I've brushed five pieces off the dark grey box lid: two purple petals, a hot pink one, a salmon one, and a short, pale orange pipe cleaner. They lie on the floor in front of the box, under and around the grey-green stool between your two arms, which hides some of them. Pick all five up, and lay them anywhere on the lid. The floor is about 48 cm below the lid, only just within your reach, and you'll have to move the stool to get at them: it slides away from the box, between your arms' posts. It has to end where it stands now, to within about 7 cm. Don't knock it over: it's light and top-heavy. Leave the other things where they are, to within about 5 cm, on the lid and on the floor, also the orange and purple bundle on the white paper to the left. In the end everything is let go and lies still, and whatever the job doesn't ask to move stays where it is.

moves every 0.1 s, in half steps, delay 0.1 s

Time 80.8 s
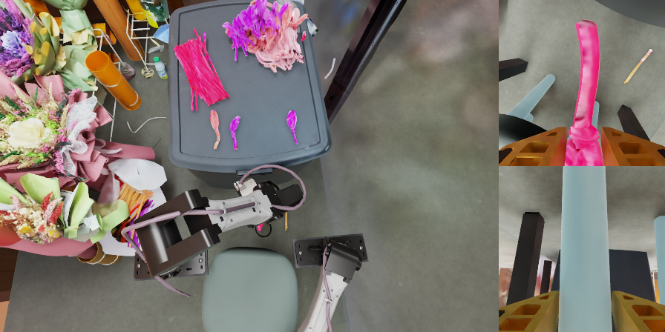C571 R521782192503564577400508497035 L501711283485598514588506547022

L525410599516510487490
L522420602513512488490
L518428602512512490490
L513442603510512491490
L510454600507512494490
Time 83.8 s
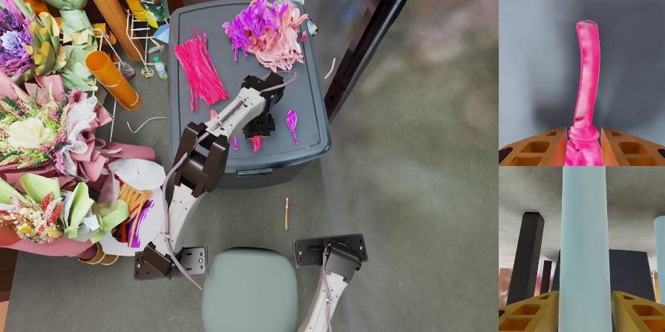C571 R521782192503564577400508497035 L503709343497600500599503513022

L500482523510498495490
L501482522510498495490
L499482519508496496490
L498482518508496496490
L498482516508496496490
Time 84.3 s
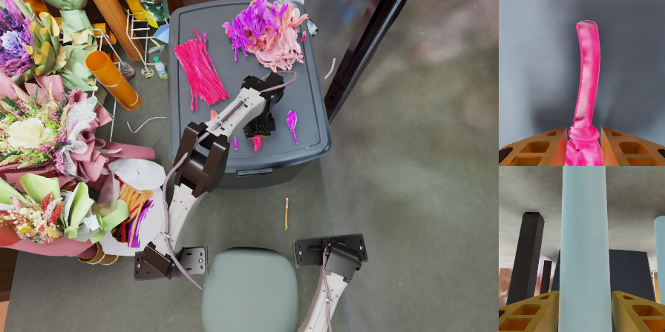C571 R521782192503564577400508497035 L503710344497600501599502513022

L499482515505498498490
L501482509
L504484508
L505484508505500498490
L502486505
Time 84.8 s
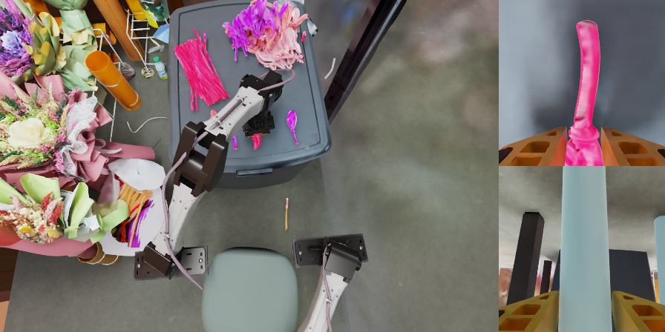C571 R521782192503564577400508497035 L503709346498600503599501514022

L501488503
L501488503
L500488504
L500490504
L501490503
L501490503
L501492503
L501494503
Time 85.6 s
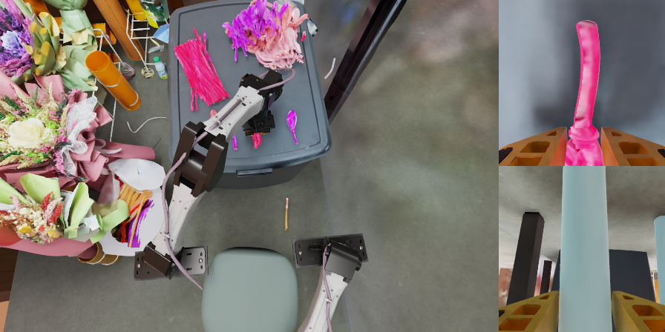C571 R521782192503564577400508497035 L503708346499600504599500514022

hold
hold
hold
hold
L500500500500500500539
L500500500500500500539
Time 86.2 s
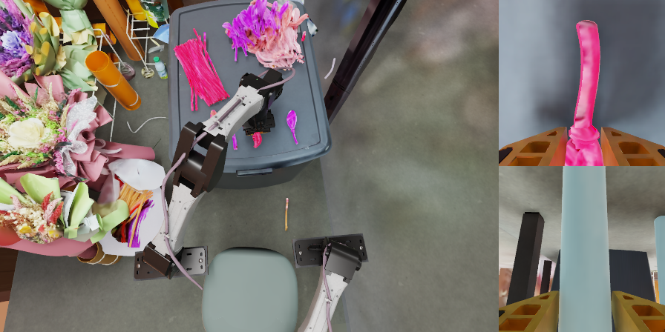C571 R521782192503564577400508497035 L503708346499600504599500514032

L500500500500500500527
hold
hold
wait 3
L502484494
L506466489
